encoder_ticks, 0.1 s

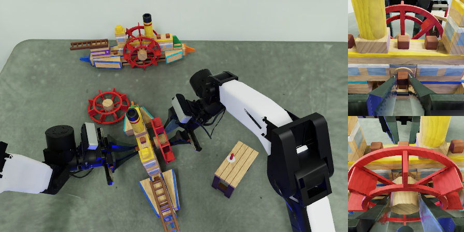R joints 25 134 112 -60 -52 -80, 383 17 75, -27 74 -62, 95 33 -3, 31. L joints -8 110 37 45 60 25, 355 99 65, 31 -92 -24, -94 -33 3, 13. Camera 5 -8 708, 58 0 -81, 1 -100 0
2333,3577,3326,1367,1458,1132,31,1954,3300,2473,2559,2730,2328,13

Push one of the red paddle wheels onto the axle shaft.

2335,3578,3328,1367,1452,1131,0,1954,3300,2473,2559,2730,2328,0
